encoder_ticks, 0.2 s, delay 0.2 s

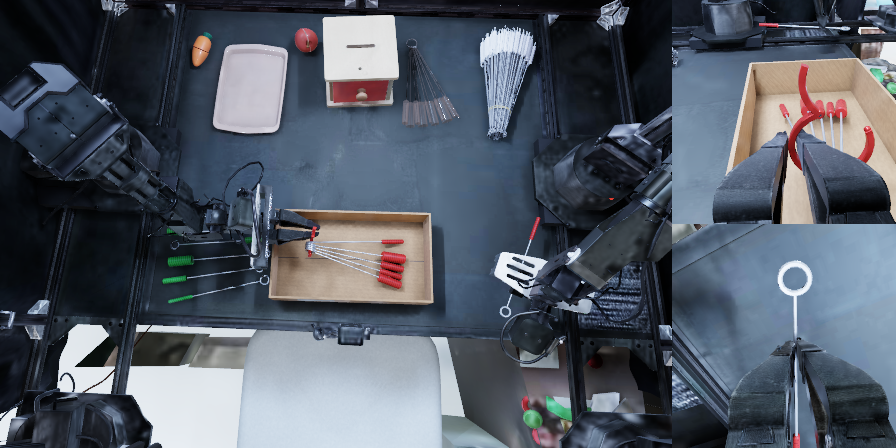R joints 53 -6 37 -1 56 -15, -230 -295 85, -3 2 -100, 38 93 1, 0. L joints -38 24 57 -40 -78 6, -139 75 95, 0 -100 -10, -100 0 1, 5. Camera -312 20 831, 25 2 -97, 4 -100 -1
2651,1979,2473,2040,2681,1882,0,1618,2325,2693,1593,1155,2118,5

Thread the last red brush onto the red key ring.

2477,2066,2277,1981,2720,2161,0,1618,2325,2693,1593,1155,2118,0
